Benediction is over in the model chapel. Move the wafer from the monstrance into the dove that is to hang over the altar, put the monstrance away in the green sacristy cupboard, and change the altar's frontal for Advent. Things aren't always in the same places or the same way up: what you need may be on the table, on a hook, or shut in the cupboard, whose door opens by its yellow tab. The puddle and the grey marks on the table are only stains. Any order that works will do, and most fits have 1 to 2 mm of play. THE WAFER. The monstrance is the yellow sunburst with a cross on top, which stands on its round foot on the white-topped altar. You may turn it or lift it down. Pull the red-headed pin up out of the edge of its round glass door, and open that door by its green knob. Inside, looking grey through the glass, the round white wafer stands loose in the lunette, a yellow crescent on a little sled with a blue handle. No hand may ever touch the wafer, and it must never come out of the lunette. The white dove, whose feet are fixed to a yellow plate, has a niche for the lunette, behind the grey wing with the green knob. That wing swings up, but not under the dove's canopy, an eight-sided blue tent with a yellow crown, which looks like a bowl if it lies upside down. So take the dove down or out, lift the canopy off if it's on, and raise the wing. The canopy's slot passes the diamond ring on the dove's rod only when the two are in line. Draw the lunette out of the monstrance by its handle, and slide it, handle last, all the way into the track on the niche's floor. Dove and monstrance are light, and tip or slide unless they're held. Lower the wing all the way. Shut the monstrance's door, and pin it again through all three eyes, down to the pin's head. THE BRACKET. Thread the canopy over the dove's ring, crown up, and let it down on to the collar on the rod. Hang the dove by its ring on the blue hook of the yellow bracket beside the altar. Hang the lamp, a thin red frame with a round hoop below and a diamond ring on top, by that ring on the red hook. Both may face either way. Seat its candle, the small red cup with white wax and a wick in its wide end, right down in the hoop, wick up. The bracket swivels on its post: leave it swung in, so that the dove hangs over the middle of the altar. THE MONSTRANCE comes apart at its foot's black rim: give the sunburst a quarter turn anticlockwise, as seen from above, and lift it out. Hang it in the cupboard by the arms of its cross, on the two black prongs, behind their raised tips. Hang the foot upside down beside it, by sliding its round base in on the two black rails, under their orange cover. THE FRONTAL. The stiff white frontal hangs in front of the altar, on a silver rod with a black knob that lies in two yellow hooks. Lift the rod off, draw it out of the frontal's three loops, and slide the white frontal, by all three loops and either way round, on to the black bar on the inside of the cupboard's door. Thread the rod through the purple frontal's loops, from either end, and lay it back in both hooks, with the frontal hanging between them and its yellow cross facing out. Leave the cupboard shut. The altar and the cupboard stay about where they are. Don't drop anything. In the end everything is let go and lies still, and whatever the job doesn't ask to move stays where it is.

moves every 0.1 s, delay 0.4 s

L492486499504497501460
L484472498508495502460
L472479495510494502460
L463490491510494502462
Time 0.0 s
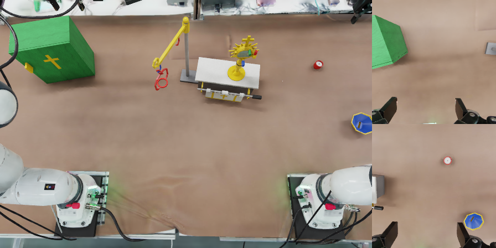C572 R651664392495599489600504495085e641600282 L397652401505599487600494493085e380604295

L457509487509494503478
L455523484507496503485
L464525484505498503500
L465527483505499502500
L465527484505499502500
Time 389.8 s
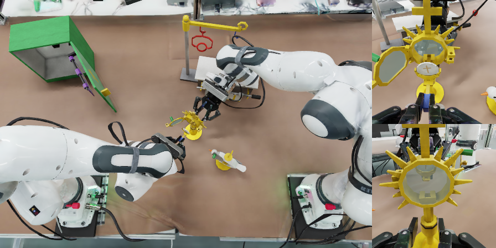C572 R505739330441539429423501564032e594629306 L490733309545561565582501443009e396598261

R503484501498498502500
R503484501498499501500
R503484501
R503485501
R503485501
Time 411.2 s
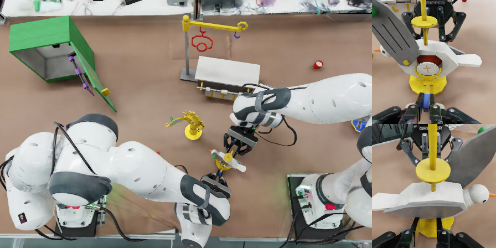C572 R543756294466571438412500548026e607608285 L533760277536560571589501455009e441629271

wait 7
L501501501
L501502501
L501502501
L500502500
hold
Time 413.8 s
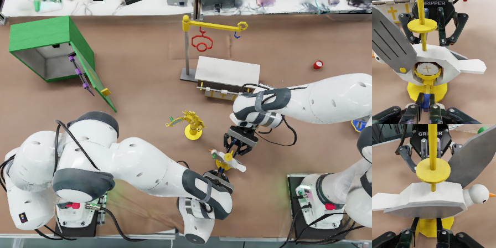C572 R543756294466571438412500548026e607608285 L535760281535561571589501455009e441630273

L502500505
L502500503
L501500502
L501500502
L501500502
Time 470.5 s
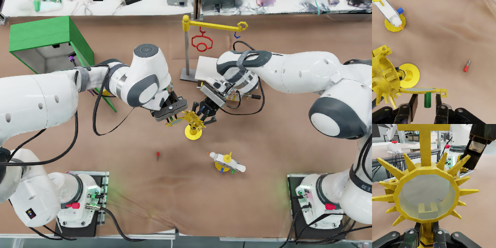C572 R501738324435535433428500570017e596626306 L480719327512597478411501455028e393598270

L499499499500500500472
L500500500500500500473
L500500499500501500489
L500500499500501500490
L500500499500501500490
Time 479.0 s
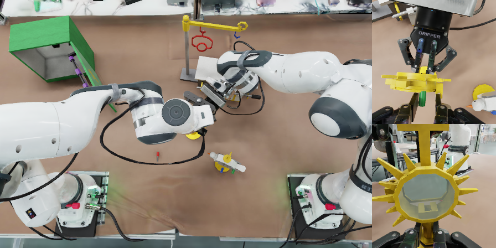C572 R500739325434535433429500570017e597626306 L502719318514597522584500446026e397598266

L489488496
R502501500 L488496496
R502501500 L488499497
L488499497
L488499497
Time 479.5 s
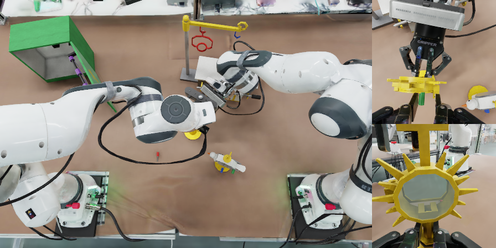C572 R500738325434535433429500570017e596626306 L504711318515596523584500446026e395597264

L488499497
L489498498
L491498499
L493498500
L494499500
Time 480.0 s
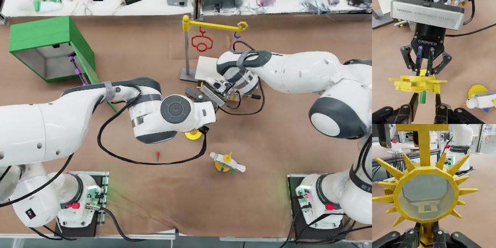C572 R501738324435535433428500569017e596626306 L504711318514596522584500446026e394597263

L495501500
L496502500
L496502500
L497502500
L497502500
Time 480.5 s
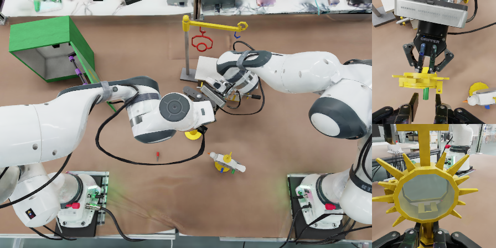C572 R501738324435535433428500569017e596626306 L502710317513597522584500446026e393597262

L497502500
L497502500
L497502500
L498501500
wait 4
L486491497495496500500
L472482493490492502500
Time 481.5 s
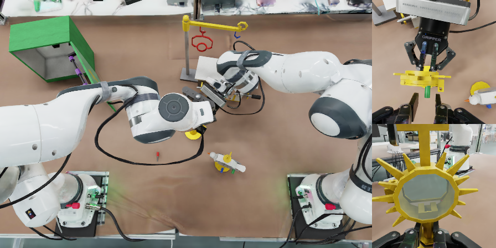C572 R501738325435535433428500570017e597626306 L501711317513597522584501446026e392597262

L458479492486489504500
L450479491485487505500
L462485493489491504500
L464498492489490504500
L465508491487489505500
L465523491485488506500
L466532493484487506500
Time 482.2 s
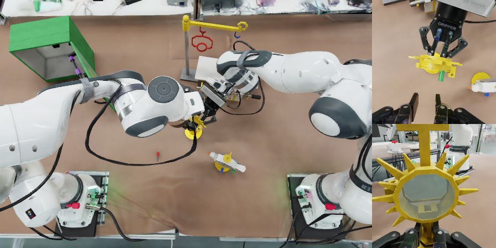C572 R501738325435535433428500570017e597626306 L490705315508599508590496456026e386596259

L476527497488490505500
L479532498489491505500
L483537498488491505500
L485538498489491505500
L484544500488491505500
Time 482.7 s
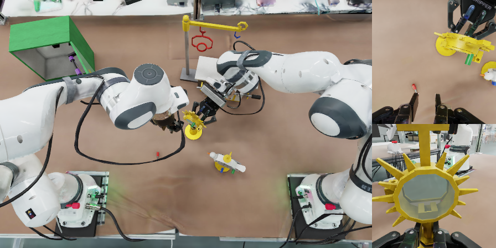C572 R501738325435535433428500570017e597626306 L477709311503600492595494470026e382595258

L484546501488491505500
L485546501488491505500
L485548502488491505500
L486550502489491505500
L488545502491492504500
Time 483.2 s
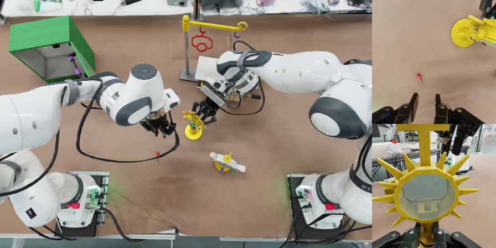C572 R501738325435535433428500570017e597626306 L470719309501598479598495480026e385595261

L491543502493493504500
L494538501494494503500
L496533501496495503500
L497529501497496502500
L498522502498497502500
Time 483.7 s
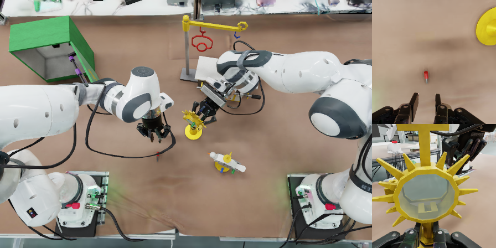C572 R501738325435535433428500570017e597626306 L462735306499593463600498492026e393598270

L499519502
L500517502
L501517501
L501517500
L501518499
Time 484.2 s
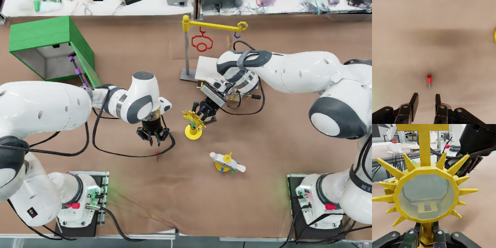C572 R501738325435535433428500570017e597626306 L460744305499591458600500497026e398600274

L501518498
L502517499
L503514499
L503512500
L504510500
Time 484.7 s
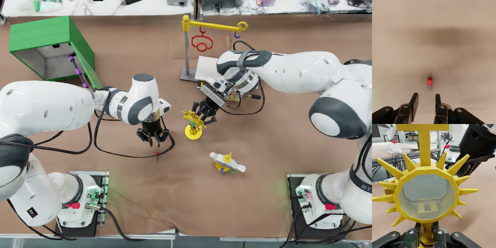C572 R501738325435535433428500570017e597626306 L460747304499590457600500498026e400601276

L504509501
L504509501
L504509501
L504509501
L504509501
L503509500
L502507500
L502504501
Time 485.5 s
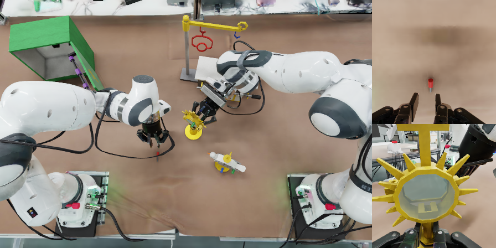C572 R501738325435535433428500570017e597626306 L459748304499590457600500498026e401601276

L502501502
L503499503
L503498503
L503498503
L503498503
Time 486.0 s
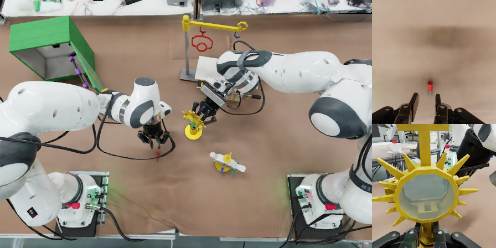C572 R501738325435535433428500570017e597626306 L460751303499591458600501498026e402602277

L503498503
L503498503
L503499502
L502499502
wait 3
L500508496500501500500
L500516492501502501500
L500523489501503501500
L500526487502503501500
L498522489501503500500
L497519490
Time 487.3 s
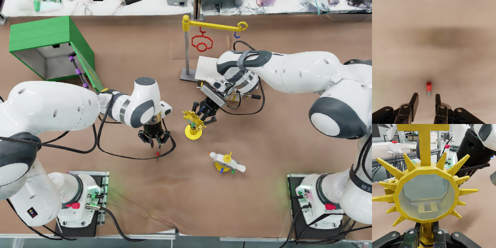C572 R501738325435535433428500570017e597626306 L460751304499591458600500498026e402602277

L496515492
L496512493
L495508494
L495508494
L495508493
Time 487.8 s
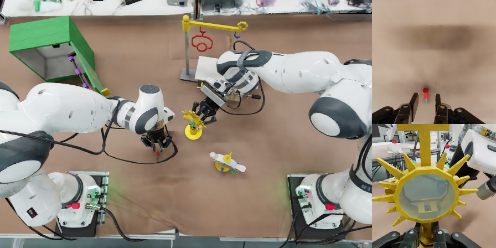C572 R501738325435535433428500570017e597626306 L461759301497591459600502496026e407605280

L495509493
L495510492
L494508493
L494506494
L494503495
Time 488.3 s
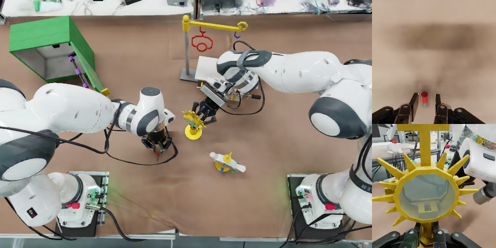C572 R501738325435535433428500570017e597626306 L462762300497591459600501496026e409606281

L495502496
L495501496
L495501496
L495501496
L495501496
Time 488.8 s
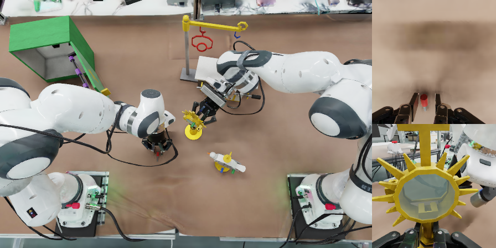C572 R501738325435535433428500570017e597626306 L462764299497591458600501496026e410607282

L495501496
L495500496
L496499497
L497498499
L498497500
L498497500
L498497500
L498497500
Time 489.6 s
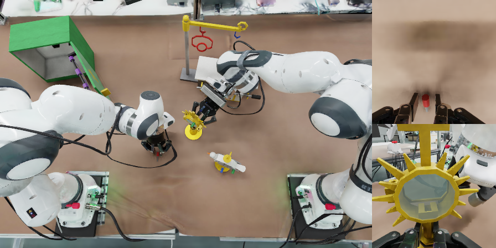C572 R501738325435535433428500570017e597626306 L461765298497591459600501495026e411607282

L498497500
L498497500
L498497500
L499497500
L500498501
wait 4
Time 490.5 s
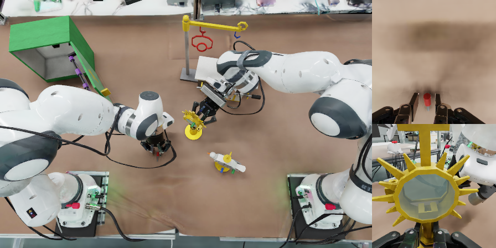C572 R501738325435535433428500570017e597626306 L460764298497591459600501494026e410607281

L500500500500500501474
L500500500500500501474
L500500500500500501474
L500500500500500501490
L500500501500500501490
